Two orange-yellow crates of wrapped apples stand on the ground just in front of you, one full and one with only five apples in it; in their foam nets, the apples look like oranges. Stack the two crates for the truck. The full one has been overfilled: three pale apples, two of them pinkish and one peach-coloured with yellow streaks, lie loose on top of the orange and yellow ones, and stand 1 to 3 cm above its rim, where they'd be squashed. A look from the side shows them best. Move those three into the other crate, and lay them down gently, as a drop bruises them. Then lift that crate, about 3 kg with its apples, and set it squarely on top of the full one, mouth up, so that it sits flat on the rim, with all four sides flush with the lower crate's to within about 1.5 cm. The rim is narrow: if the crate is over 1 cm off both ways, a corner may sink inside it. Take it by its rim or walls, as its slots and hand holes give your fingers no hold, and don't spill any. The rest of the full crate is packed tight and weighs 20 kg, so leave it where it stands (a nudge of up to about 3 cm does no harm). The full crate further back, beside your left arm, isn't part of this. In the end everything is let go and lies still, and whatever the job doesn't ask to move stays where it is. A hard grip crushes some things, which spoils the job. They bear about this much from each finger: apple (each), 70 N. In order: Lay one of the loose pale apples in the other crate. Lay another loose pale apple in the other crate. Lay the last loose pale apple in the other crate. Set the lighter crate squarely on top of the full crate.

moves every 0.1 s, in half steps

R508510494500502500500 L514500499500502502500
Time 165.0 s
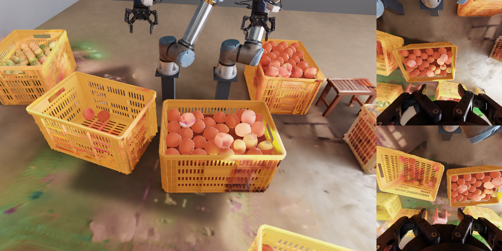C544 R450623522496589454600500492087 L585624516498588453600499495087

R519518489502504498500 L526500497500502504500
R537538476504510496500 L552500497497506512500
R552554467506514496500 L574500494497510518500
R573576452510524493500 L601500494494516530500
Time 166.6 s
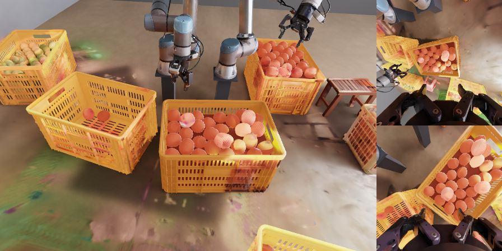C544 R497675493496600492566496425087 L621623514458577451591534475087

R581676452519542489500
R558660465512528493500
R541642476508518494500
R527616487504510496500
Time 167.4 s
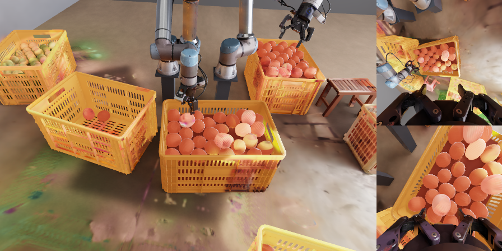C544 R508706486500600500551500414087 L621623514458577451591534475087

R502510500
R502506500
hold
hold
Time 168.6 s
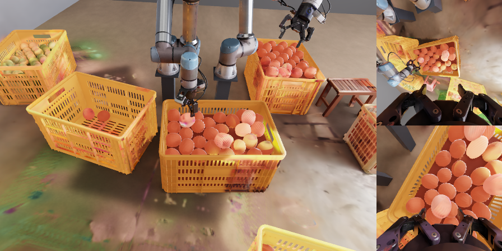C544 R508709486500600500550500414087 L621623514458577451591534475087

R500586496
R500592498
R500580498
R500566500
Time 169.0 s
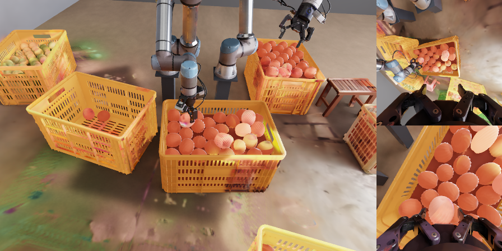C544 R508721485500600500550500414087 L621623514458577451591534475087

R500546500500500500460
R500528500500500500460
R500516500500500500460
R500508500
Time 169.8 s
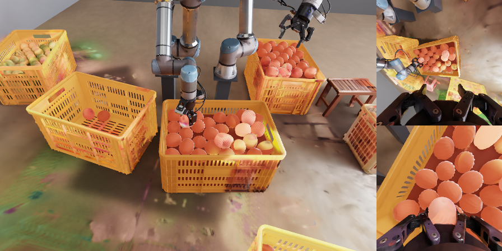C544 R508725485500600500550499414068 L621623514458577451591534475087

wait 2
R500486500
R500472500
R498446502
R496420500
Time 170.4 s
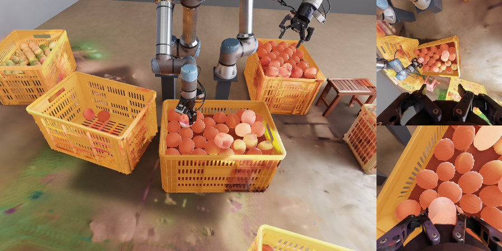C544 R508723486500600500550500414068 L621623514458577451591534475087

R484390499500494500490
R470368500500490500490
R432360504500470500490
R397358508500452500490
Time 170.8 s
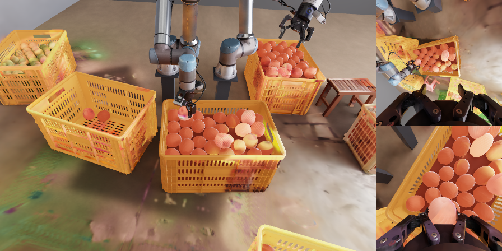C544 R504709486500600500555500416068 L621623514458577451591534475087

R367384513500432500490
R345410517498420500490
R337442519498412500490
R335464519498410500490
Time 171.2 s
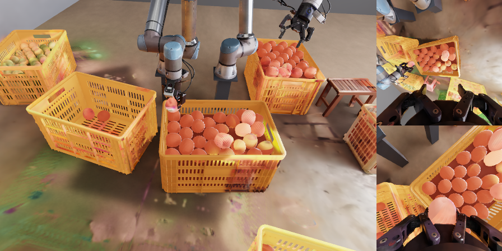C544 R487698487501600500578500437068 L621623514458577451591534475087

R339480519500408502490
R345488519500408502490
R349492518500406502490
R353494518500406500490
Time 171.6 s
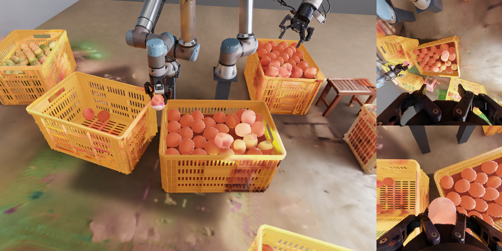C544 R471696489500600500594500467068 L621623514458577451591534475087

R355496518500406500490
R357498518500406500490
R359502518500406500490
R359506516500406500490
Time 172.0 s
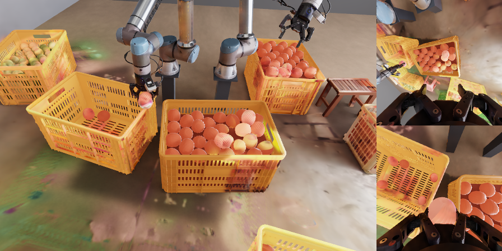C544 R451696491500600500599500510068 L621623514458577451591534475087

R359512516500406500490
R357518514500406500490
R357528514500406500490
R357538516500406500490
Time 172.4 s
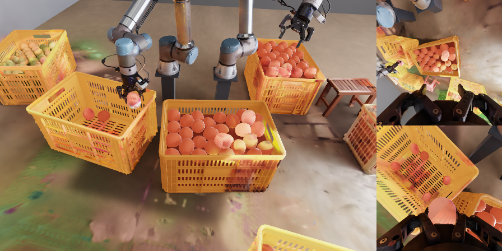C544 R437698493500600500590500544068 L621623514458577451591534475087

R357556516498408500490
R357572516498408500490
R359600516498408500490
R363624516500406500490
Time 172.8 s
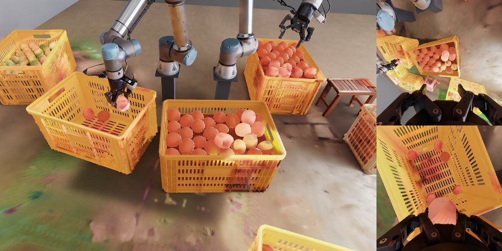C544 R418708495500600500563500578068 L621623514458577451591534475087

R377654515500420500490
R391678514500432500490
R413698511500454500490
R433712510500470500490
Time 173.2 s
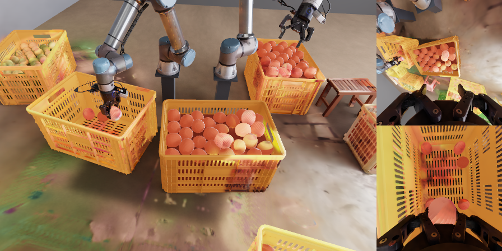C544 R404728496500600500538500593068 L621623514458577451591534475087

R458722508500484500490
R474726507500492500490
R486724505
R494720504
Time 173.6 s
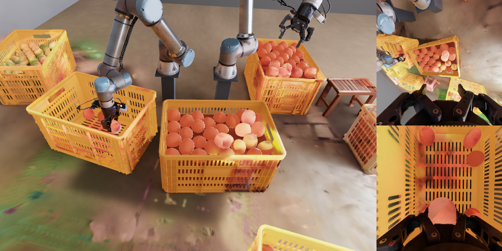C544 R400755497501600500533500594068 L621623514458577451591534475087

R498702504
R498684502
R498656500
R498634500
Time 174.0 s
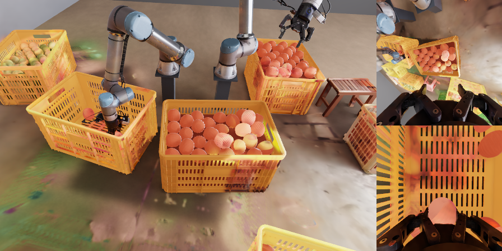C544 R400776497501600500533500594068 L621623514458577451591534475087

R498604500
R498580500
R498554500
R496534500
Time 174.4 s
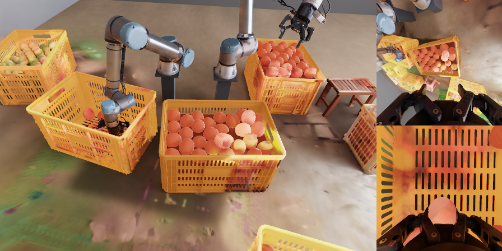C544 R400788497501600500533500594068 L621623514458577451591534475087

R496518498500500502520
R496508498500500502520
R496502498500500502520
R496500498500500500520
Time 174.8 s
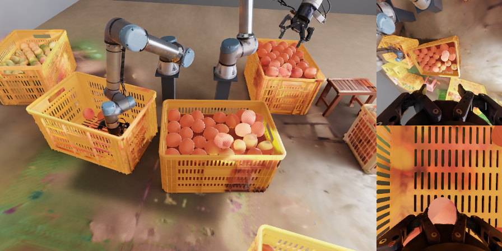C544 R400791497500600500533500594077 L621623514458577451591534475087

R496500498500500500519
R498500500
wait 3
R500484500
R500470500
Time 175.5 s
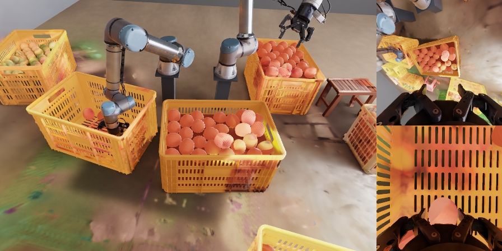C544 R400790497500600500533500594088 L621623514458577451591534475087

R500440500
R500412498
R500378500
R500352500
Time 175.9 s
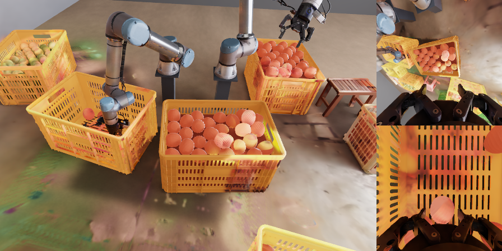C544 R400781497500600500533500594088 L621623514458577451591534475087

R500320500
R500298500
R504282500
R506274500
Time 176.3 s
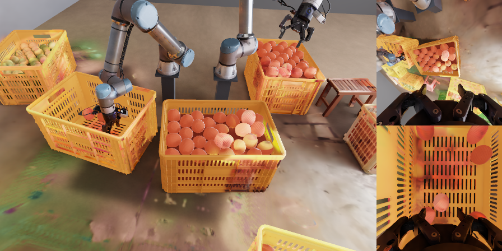C544 R400758497500600500533500594088 L621623514458577451591534475087

R518270497
R528270494
R551274487
R567278480500502502500
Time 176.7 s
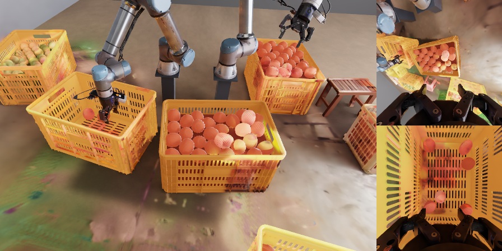C544 R402734496501600500533499594088 L621623514458577451591534475087

R598294471
R622308465500504502500
R651336458
R671358451498504500500
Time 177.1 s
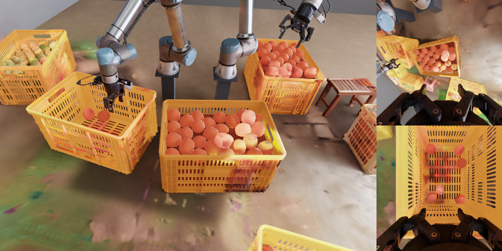C544 R416708492500600501534499594088 L621623514458577451591534475087

R689390446
R703414443498504500500
R714442440
R720460438500506500500
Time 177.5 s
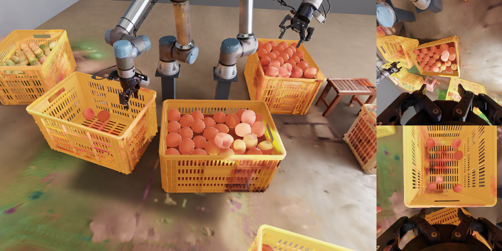C544 R439697485500600500535500594088 L621623514458577451591534475087

R722476436
R724486436
R724494436500506500500
R726498436
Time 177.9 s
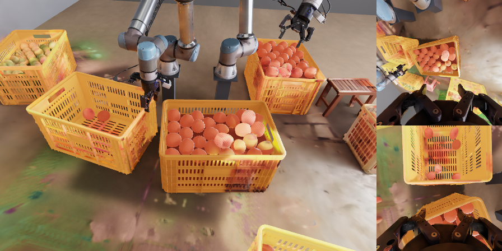C544 R466695477500600500537500593088 L621623514458577451591534475087

R726498436
R726500434500504500500
R728500435
R728500437500504500500
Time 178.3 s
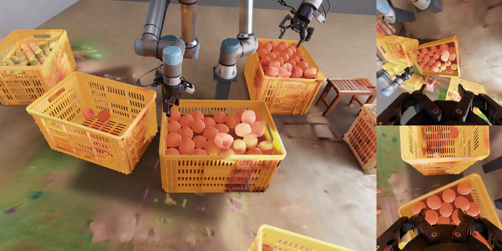C544 R493695469500600500539500592088 L621623514458577451591534475087

R728500437
R728500437500504500500
R726506436
R724510436500504500500
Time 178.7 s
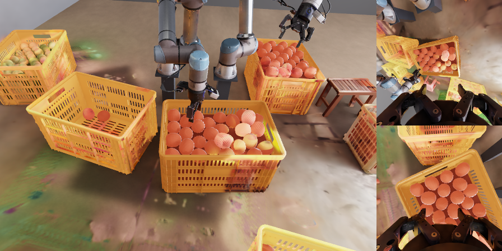C544 R516695462500600500540500592088 L621623514458577451591534475087

R712520442
R697530447
R665544455
R636556463
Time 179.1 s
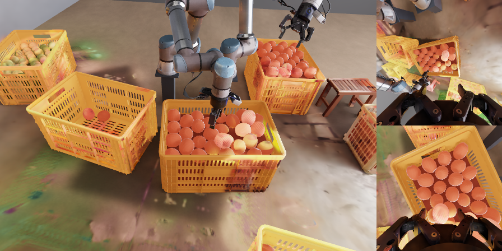C544 R543698454500600500541500591088 L621623514458577451591534475087

R596558475
R565558484
R539542490
R522528495
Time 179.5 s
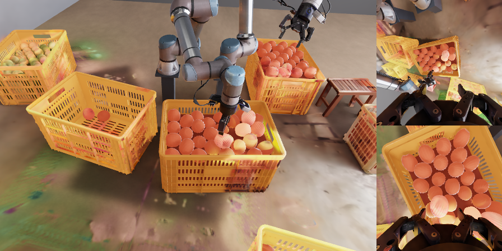C544 R552704452500600501541499591088 L621623514458577451591534475087

R512516499
R506508498
R504502500
hold
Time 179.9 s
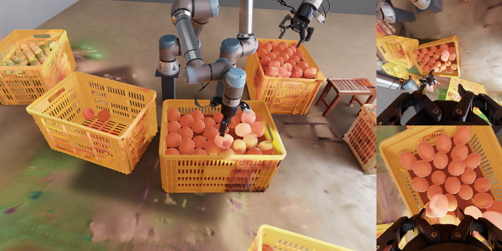C544 R553706451500600500541500591088 L621623514458577451591534475087

hold
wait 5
R498514496
R496530492
R497558490
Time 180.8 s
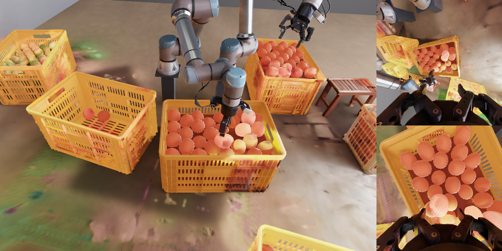C544 R553707451500600500541500591088 L621623514458577451591534475087

R497582490
R496594492
R498598494
R498586496
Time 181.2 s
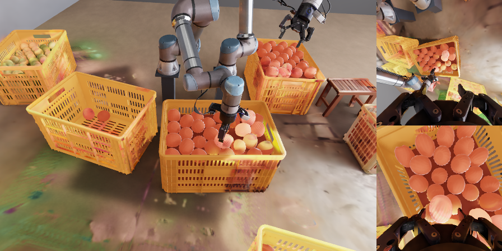C544 R553716450500600500541500591088 L621623514458577451591534475087

R500572498
R500552500500500500460
R500536500500500500460
R500524500500500500460
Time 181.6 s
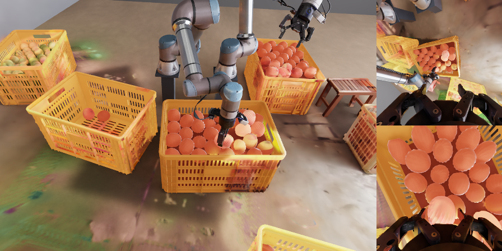C544 R553723450500600500541500591082 L621623514458577451591534475087

R500516500
R500512502500500500460
R500512502502500500460
R498512504502500500460
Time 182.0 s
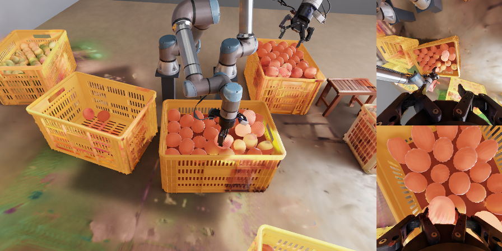C544 R553723450500600499541500591069 L621623514458577451591534475087

R498510502502500502460
R498510502502500502460
R498510502
R498496502
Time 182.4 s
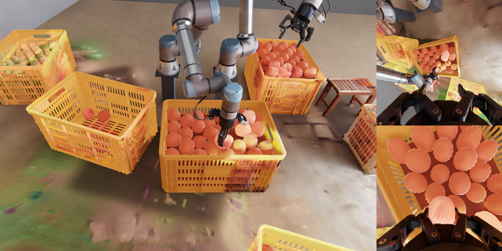C544 R553723450500600500541500591069 L621623514458577451591534475087

R498484502
R496458504
R494432504
R484402505
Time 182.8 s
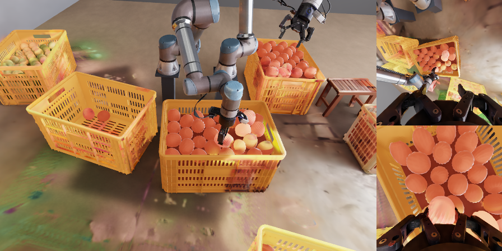C544 R552719450500600501541500591069 L621623514458577451591534475087

R470380506
R433372518
R400370529
R359396542
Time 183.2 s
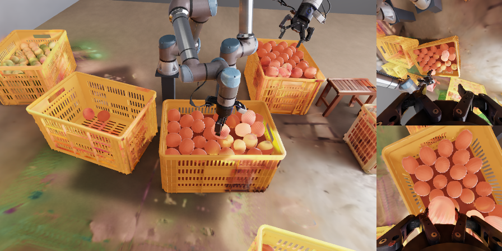C544 R546705452500600500541500591069 L621623514458577451591534475087

R329424553502498502490
R306454559
R294476565
R288488566502496502490
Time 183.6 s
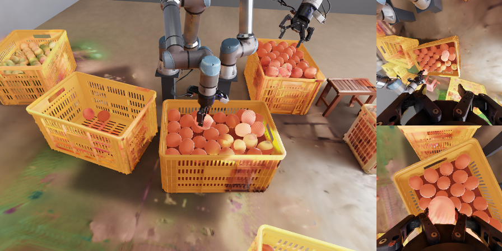C544 R527697458499600501541499591069 L621623514458577451591534475087

R286496566504496502490
R284498568504496504490
R284500568504496504490
R284500568504496504490
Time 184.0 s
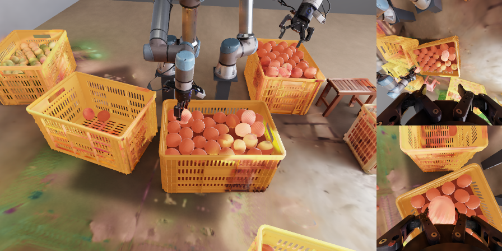C544 R497697467498600503539498592069 L621623514458577451591534475087

R284502568504496504490
R284502568504494504490
R284502568504494504490
R284502568504494504490
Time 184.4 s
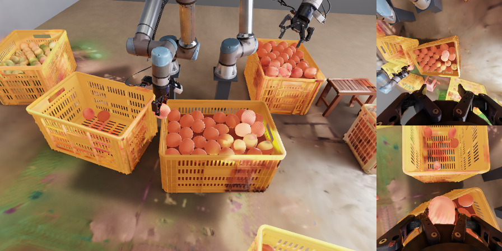C544 R471697475496600504537498593069 L621623514458577451591534475087

R284502568504496504490
R282500568504496504490
R282500568504496504490
R282500568504496504490
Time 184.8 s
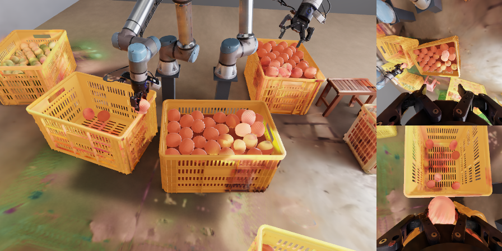C544 R445697483494600506536497593069 L621623514458577451591534475087

R282502568504496504490
R284508568504496504490
R284512568504496504490
R286528566504496504490
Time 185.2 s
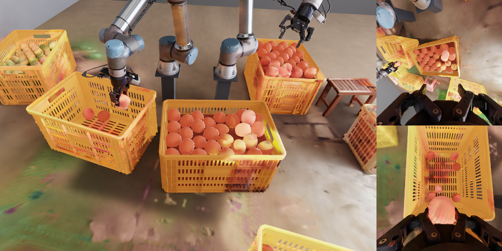C544 R419697491493599507534496594069 L621623514458577451591534475087

R288544566
R294568563
R302590561
R321622554
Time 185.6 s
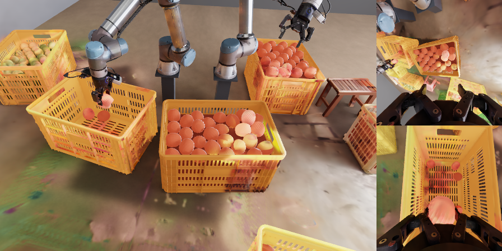C544 R395704498492599508533495594069 L621623514458577451591534475087

R339646549
R366672541
R390690536
R418706528
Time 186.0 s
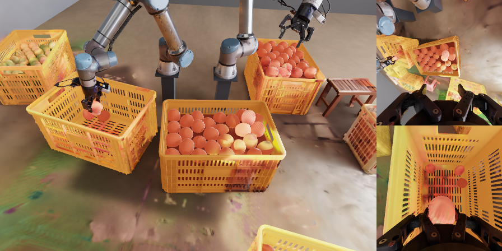C544 R377723503491599508533495594069 L621623514458577451591534475087

R441716523
R463724516
R479728511
R490724505
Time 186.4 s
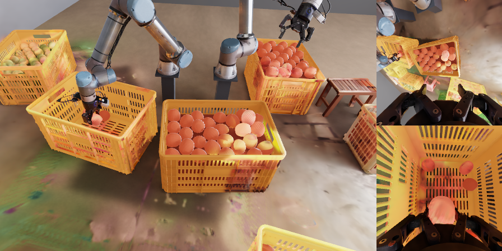C544 R371746505491599508533495594069 L621623514458577451591534475087

R496718504
R500700502
R500682502
R502656502
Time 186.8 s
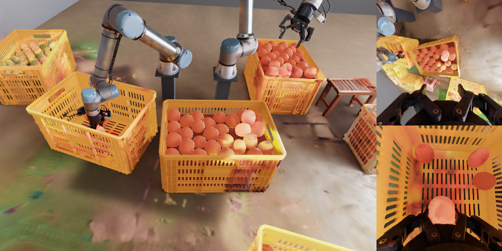C544 R371771505491599508533495594069 L621623514458577451591534475087

R502634502
R502604502
R500582500
R500558500
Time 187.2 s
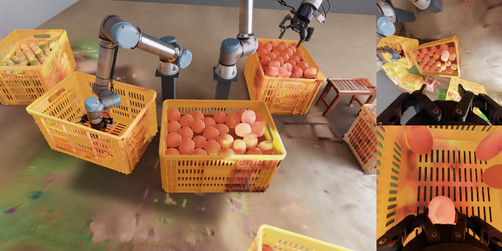C544 R371786505491599508533495594069 L621623514458577451591534475087

R500540500
R500524500500498500519
R500514500500498500519
R500508500500498500519
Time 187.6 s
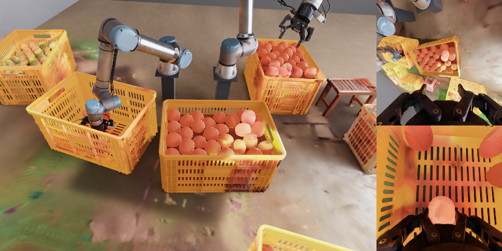C544 R371790505491599508533495594069 L621623514458577451591534475087

R500506500500500500519
R500506500500500500518
R500504500
R500504502
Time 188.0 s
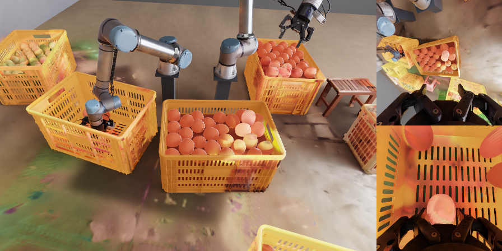C544 R371790505491599508532495594087 L621623514458577451591534475087

hold
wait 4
R502486500
R502472500
R502442500
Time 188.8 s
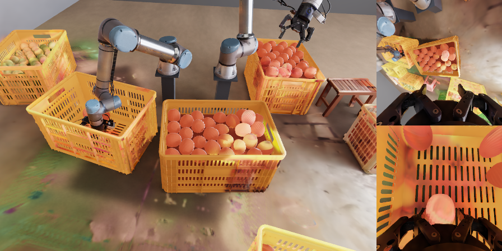C544 R371789506491599508533495594087 L621623514458577451591534475087

R500416498
R500382498
R500356498
R500326498
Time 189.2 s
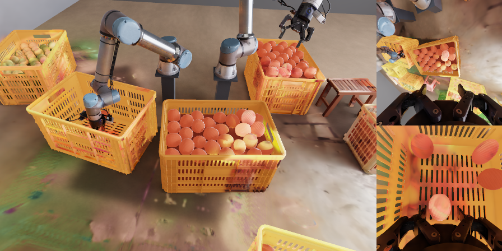C544 R371777506491599508533495594087 L621623514458577451591534475087

R500304498
R502288498
R506278500
R518274499
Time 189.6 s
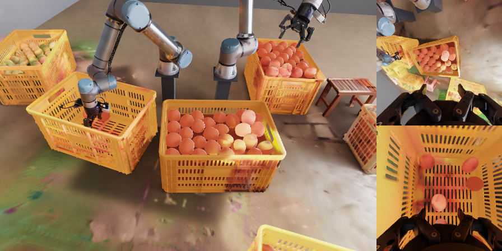C544 R371753505491599508533495594087 L621623514458577451591534475087

R528272500
R550276499500504500500
R570282498500508500500
R600298498498516500500
